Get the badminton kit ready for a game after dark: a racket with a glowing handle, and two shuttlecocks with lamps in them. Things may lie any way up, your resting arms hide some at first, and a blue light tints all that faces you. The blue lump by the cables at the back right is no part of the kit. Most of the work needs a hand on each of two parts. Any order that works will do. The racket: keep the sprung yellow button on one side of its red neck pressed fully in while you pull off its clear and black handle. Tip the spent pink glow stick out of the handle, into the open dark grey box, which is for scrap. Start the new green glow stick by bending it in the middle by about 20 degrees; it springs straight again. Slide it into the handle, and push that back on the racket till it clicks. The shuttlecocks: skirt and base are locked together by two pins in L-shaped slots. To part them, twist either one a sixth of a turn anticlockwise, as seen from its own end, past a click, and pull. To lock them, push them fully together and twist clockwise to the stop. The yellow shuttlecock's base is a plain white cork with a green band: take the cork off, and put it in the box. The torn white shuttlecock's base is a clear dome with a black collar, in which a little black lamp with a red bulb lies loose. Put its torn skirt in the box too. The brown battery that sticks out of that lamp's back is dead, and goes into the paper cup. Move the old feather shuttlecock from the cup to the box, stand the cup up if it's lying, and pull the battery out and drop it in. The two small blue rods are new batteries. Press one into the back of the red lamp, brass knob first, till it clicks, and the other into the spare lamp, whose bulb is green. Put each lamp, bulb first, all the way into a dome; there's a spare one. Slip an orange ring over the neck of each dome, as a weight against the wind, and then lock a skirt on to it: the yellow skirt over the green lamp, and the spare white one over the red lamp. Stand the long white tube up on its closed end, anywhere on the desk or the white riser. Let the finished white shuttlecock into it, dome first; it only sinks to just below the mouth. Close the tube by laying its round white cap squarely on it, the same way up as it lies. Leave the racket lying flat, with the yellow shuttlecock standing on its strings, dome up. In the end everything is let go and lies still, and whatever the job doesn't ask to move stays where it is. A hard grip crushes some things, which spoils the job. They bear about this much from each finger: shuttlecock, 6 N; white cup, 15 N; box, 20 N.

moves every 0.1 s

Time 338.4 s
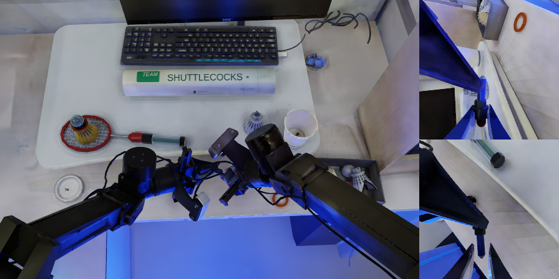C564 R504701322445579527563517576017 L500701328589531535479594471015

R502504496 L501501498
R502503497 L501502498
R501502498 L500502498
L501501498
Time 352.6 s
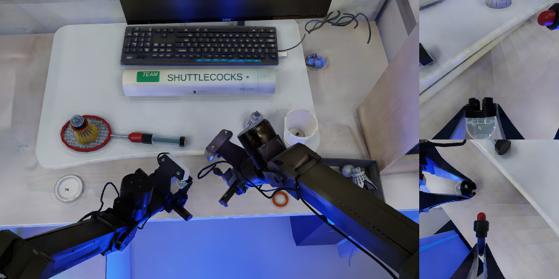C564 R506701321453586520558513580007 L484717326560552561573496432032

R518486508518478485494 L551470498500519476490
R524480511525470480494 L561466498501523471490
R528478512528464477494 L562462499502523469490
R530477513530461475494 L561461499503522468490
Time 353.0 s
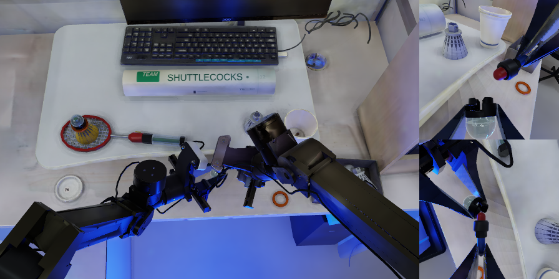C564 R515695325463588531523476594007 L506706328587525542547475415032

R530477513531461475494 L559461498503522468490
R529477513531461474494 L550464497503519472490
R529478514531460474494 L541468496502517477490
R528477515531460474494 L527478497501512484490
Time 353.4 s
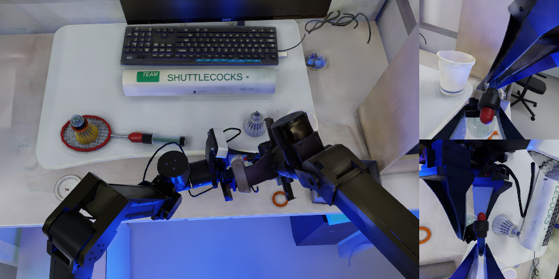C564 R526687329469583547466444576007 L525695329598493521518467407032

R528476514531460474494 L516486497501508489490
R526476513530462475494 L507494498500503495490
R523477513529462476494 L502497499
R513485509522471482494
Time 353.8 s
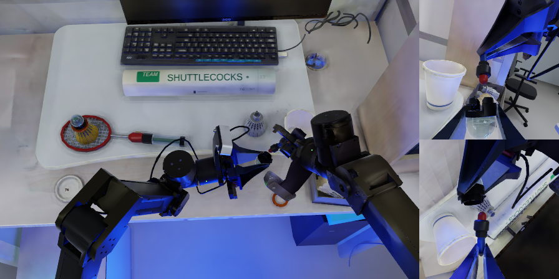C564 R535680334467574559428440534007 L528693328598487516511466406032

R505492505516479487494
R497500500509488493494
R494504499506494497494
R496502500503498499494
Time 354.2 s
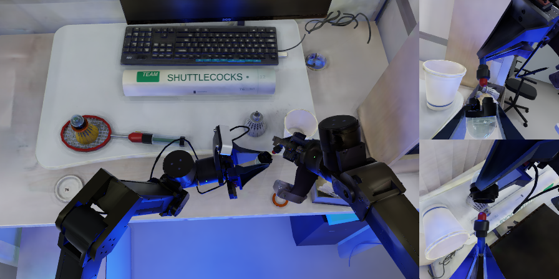C564 R536681334463570561417446512007 L528693328598487516511466407032

R498497501
R500495502
R500496502
R500496502
R500496502
R500495502
R500495502
R500496502
R500497502
R500496502
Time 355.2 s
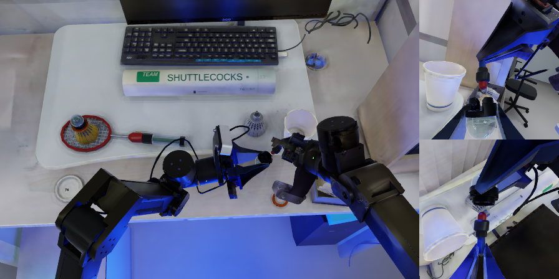C564 R535681334463570562417446511007 L528692328598486516511467406032

R500497502
R500497501
R500497501
R500497501
R500497501
R500498501
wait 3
R498502500501501501494
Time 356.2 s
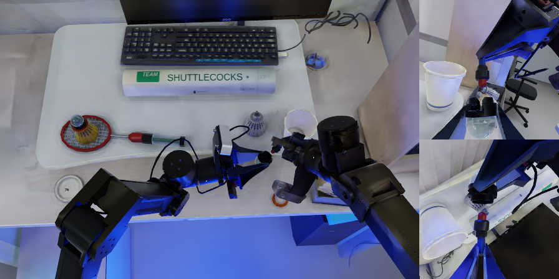C564 R535680334463569563417445511007 L528692328598486516511467406032

R496505500
R497505500
R500503500
R501502500
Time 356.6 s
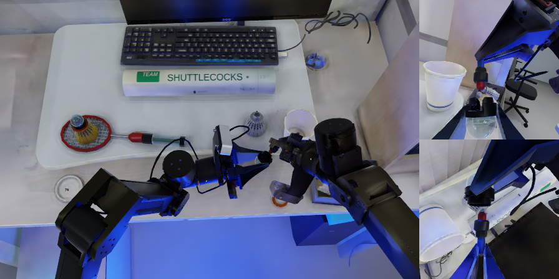C564 R534681334463568563417445510007 L528692328598486516511467406032

R501503500
R500503500
R500503500
R501503500
R501503500
R501503500
R500503500
R500503499
R500503499
R501503500
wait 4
R500503499
R500504498
R500503499
hold
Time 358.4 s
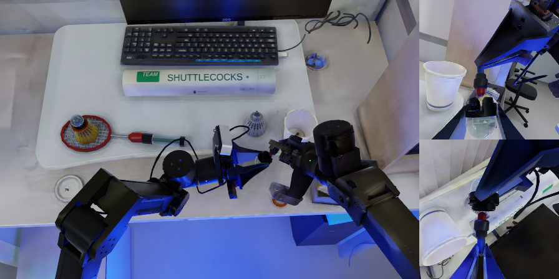C564 R534682334463568563417445511007 L528692328598486516511467406032

hold
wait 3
R500498500501499499494
R500497500501499498494
R500497500
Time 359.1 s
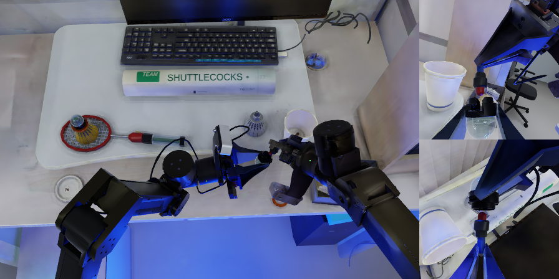C564 R535682334463568563417445511007 L528692328598486516511467406032

R500498499
hold
hold
hold
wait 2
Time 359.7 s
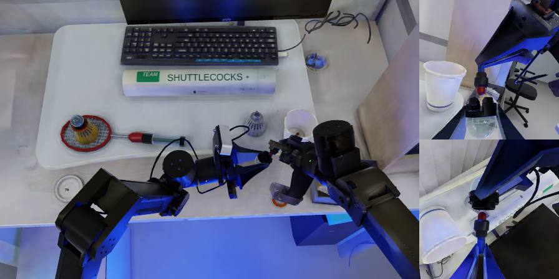C564 R535682334464568563417446511007 L528692328598486516511467406032

hold
hold
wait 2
R497502499
R495504498500500499494
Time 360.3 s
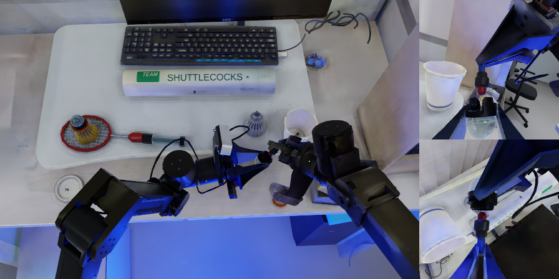C564 R534682334464568563416446510007 L528692328598486516511467406032

R493507497
R493510497
R494511497
R494510498
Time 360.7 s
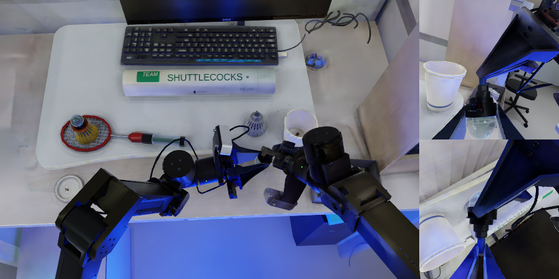C564 R531685332465569563415448509007 L528692328598486516511467406032

R496506499
R498502500
hold
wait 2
R499502500
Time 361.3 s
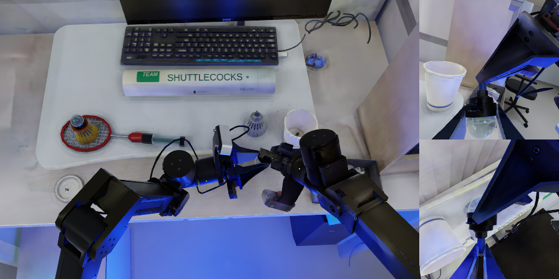C564 R531686332465569564415448510007 L528692328598486516511467406032

hold
hold
R499502500
R498504500
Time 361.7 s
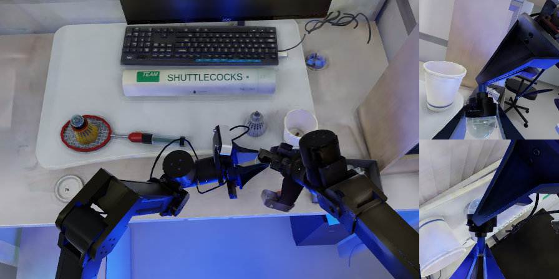C564 R531686332465569564416447510007 L528692328598486516511467406032

R497505499
R496506499500501501494
R496506499
R497506499
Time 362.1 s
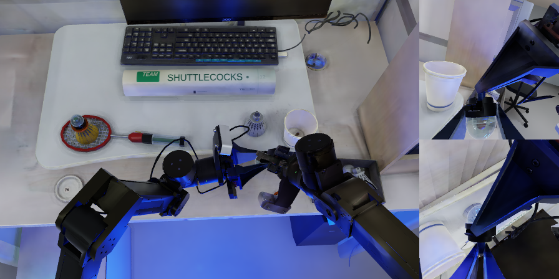C564 R529688331464568564416446510007 L528692328598486516511467406032

R498504499
R499502500
hold
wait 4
R500501500500500500514
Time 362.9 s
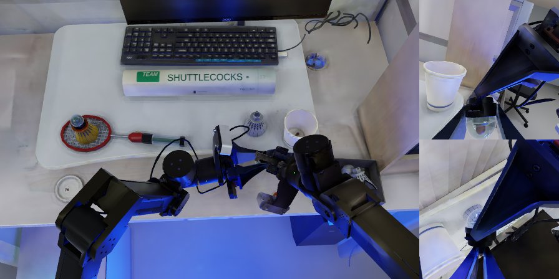C564 R529689331464568564416446510008 L528692328598486516511467406032

R500501500500500500505
hold
hold
hold
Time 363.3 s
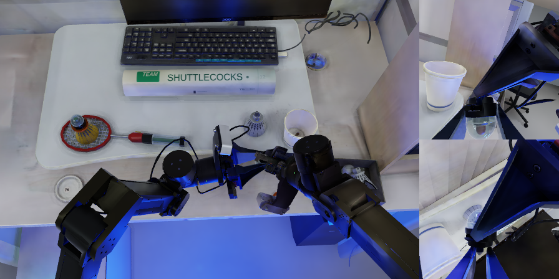C564 R529689331464568564416446510012 L528692328598486516511467406032

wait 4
R500500500500500500504
hold
hold
hold
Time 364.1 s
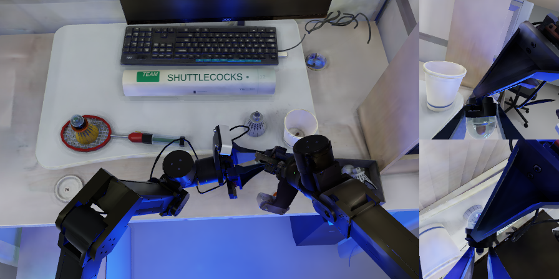C564 R529689331464568564416446510015 L528692328598486516511467406032

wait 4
R503497501
R505494502
R509487504
R513481507
R512483505
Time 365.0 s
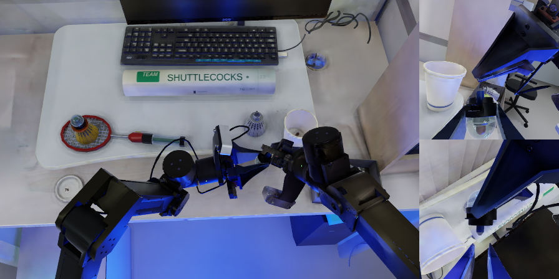C564 R532684333464568564417446511015 L528692328598486516511467406032

R508488502
R504494500
R501496499
R500498499
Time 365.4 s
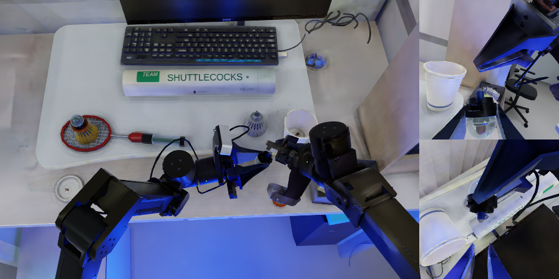C564 R534683334464568564417446511015 L528692328598486516511467406032

R500498499
R500498500
R501497500
R501497500
R500498499
R500498499
R500498500
R501498500
R501498500
R500498500
R501503497497498497508 L495500500
R502509494494497495508 L490500500
R504524486486493489523 L477500500
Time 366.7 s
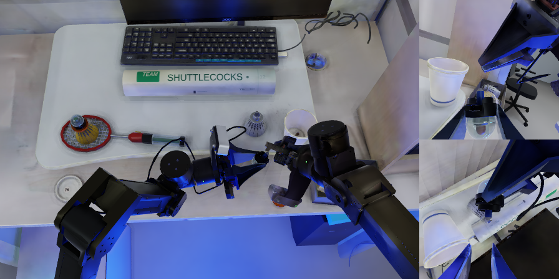C564 R534685333466573559414450512027 L525694328598487517512466407032

R506536480479490484520 L467497500
R509549471471486478529 L461495500
R511557466466484474520 L461495499
R512554466468485475510 L472496498
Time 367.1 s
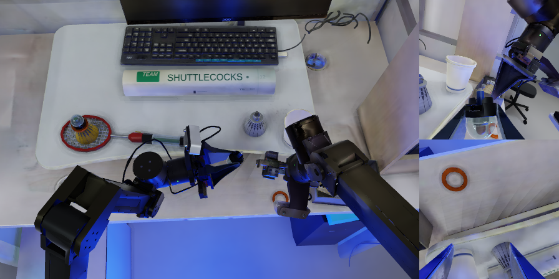C564 R537704324483595524402480509059 L511694329598487518512466407032

R512545469472487478500 L482496498
R510528479481491485500 L492497497
R508517485487494490500 L497496497
R505506492493496494500 L500497498
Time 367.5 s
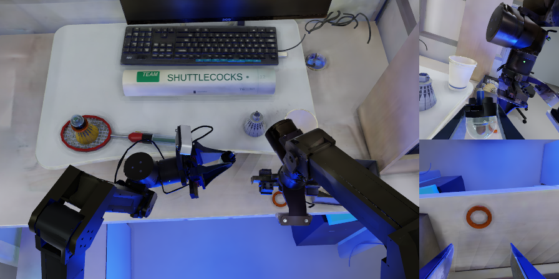C564 R539715318499600502400499502060 L508693329598486517511466407032

R504502495496498497500 L500497498
R503499496 L500498498
R503499496 L500498498
R503499496 L500497498
R503499496 L500498498
R503499496 L500498498
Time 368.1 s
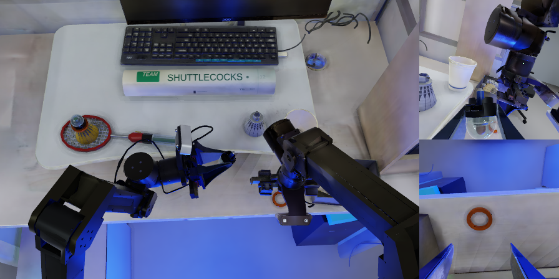C564 R539715317500600500400500501060 L508693329598486517511466407032

R503499496 L500498498
R503499497 L500498498
R502500499 L500498498
L500498498
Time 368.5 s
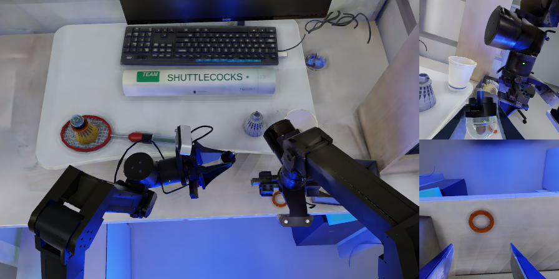C564 R540715316500600499400500500060 L508693328598486517511466407032

L500498499
hold
hold
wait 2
R501505499
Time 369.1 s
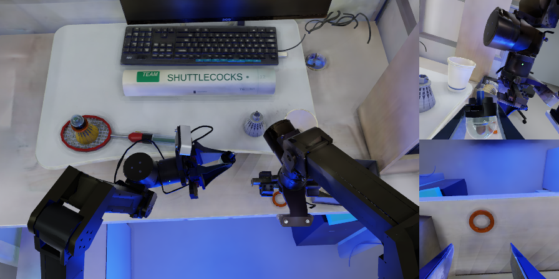C564 R540715316501600499400501500060 L508692328598486517511467406032

R501510500
R501521500
R501529501
R501526502
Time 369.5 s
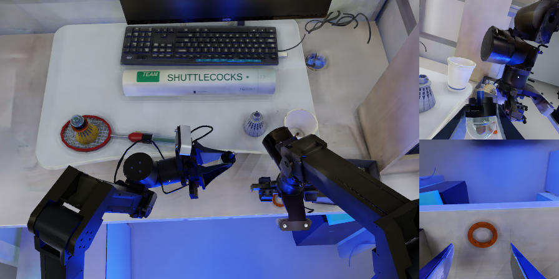C564 R541723315501600498400501500060 L508692328598486517511467406032

R500520503
R499514503
R499512501
R500507501
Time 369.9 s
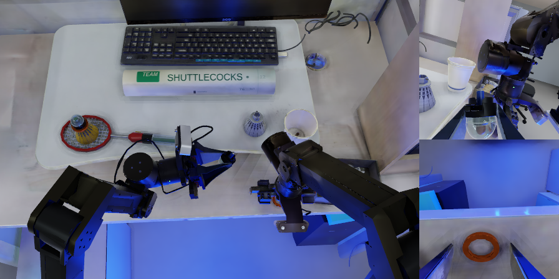C564 R540728316501600499400501500060 L508692328598486517511467406032

R500503500
hold
hold
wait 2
R500501501
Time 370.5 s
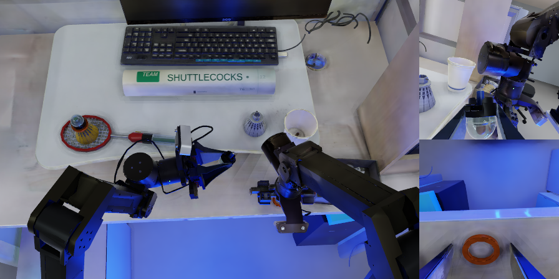C564 R541728316501600499400501500060 L508692328598486517511467406032

R501501502
hold
hold
hold
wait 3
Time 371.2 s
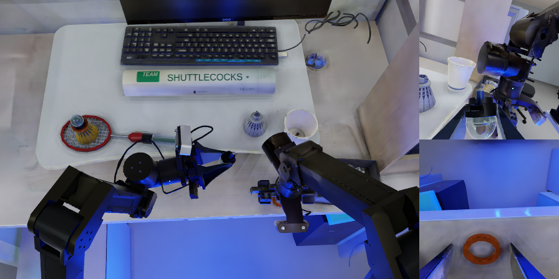C564 R541729316501600499400501500060 L508692328598486517511466406032

R499500501500500500460
R499500501500500500460
R500500500500500500460
R500500499500500500462
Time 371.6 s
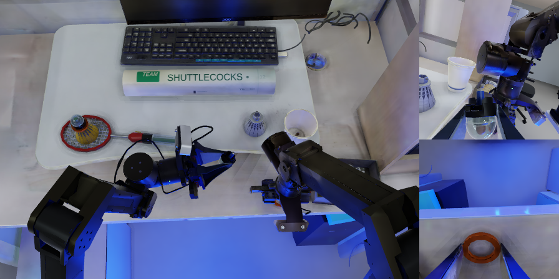C564 R541729317501600499400501500039 L508692328598486517511466406032

R500500499500500500462
R500500499500500500462
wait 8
R500494499
R500487500
R499469502501500504490
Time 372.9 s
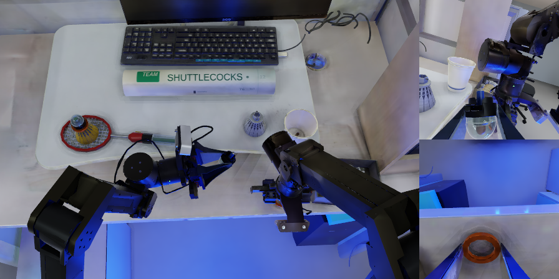C564 R541726316500600499400500500039 L508692328598486517511466406032

R497455506502500507490
R493441510503500515490 L505498500503501500490
R491434512503499521490 L510495500507502499490
R489429513504498525490 L524489500515504499490
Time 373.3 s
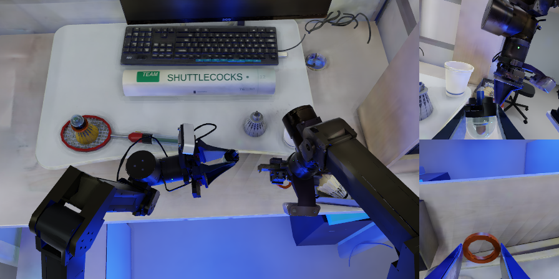C564 R539703322481598504402481501039 L511690329598484514509472404032

R488429512504498526490 L534486500521506499490
R487431511503498525490 L539485500524507499490
R488433510503498524490 L538487500524507499490
R487453507502498519490 L528492501518505499490
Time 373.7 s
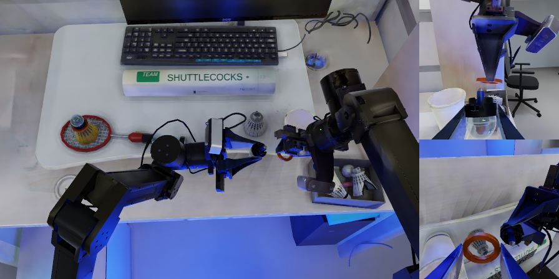C564 R535678328453588509412452498040 L525683329598480499499501400032

R488473504501498514490 L518497500512503500490
R488492503500499508490 L508502501505501501490
R488500503500499504490 L503503501
R492502503 L501503501
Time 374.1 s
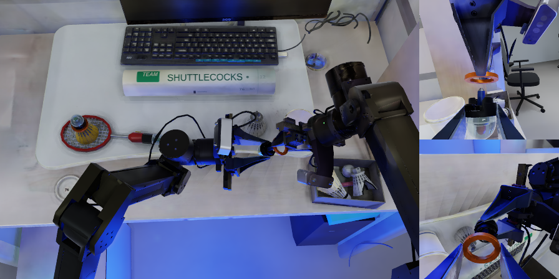C564 R532675328446584509416446497040 L528682329598481495497508400032

R495500502 L501503501
R497498502 L501503501
R498498501 L501502501
R497498501 L501502501
R497498502 L501503501
R498497502 L501502501
R498497501 L501502501
R497497501 L501503501
R497497501 L501503501
R498497501 L501503501
R498497501 L501503501
R498497501 L501503501
R498497501 L500502500
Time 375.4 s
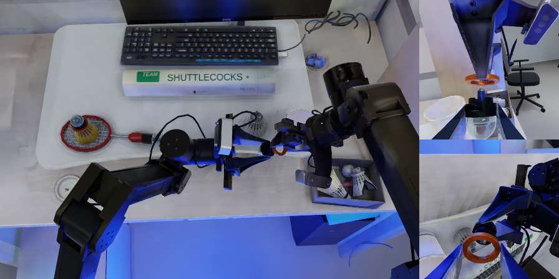C564 R532676328446584508416446497040 L528683330598481495497508400032

R497497501
R497497501
R498498501
R498498501
R498498501
R498498501
R498498501
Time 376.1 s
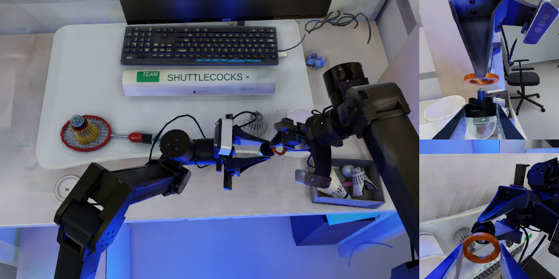C564 R531676328445583508416445498040 L528683330598481495497508400032

R499498501
R499498501
R499498501
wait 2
R497502501
R495505501
R494507502500500499490
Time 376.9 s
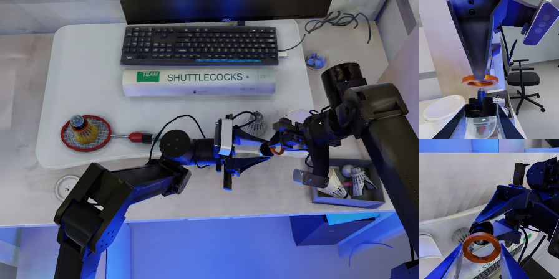C564 R530676329445583509417445497040 L528683329598481495497508400032

R494508502
R497506502
R500504502
R501502501
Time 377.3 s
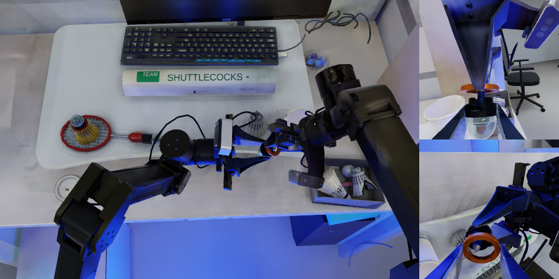C564 R529678329445583509416445497040 L528683329598481495497508400032

R501502501
R501502500
hold
R501502501
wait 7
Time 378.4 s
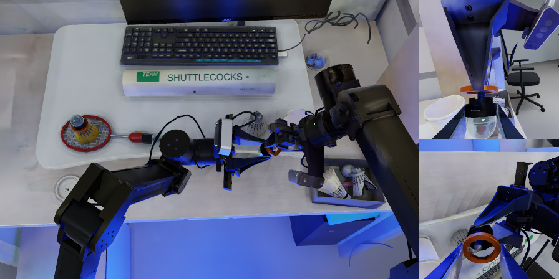C564 R529678329446583509416446497040 L528683329598481495497508400032

R500501499501501499490
R500501499503502498490
R500500499506504498490
R500498500507504499490
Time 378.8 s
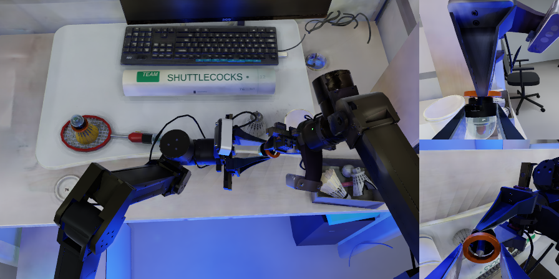C564 R529679329448584512415448498040 L528683329598481495497508400032

R500499502506504499490
R500500502506504499490
R500500502505503499490
R500500503504502499490
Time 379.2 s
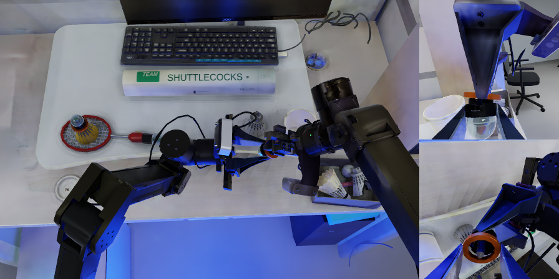C564 R529680329450584520414449498040 L528683329598481495497508400032

R500500503
R500500502
R500500501
R500500502500500500490
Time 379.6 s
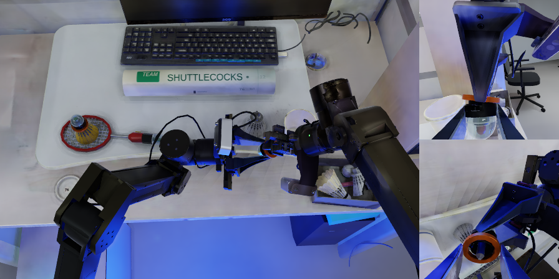C564 R529680329450584521414449498040 L528683330598481496497508400032

R500501502
R499501502498499500490
R499501501497498500490
R499501501497497500490
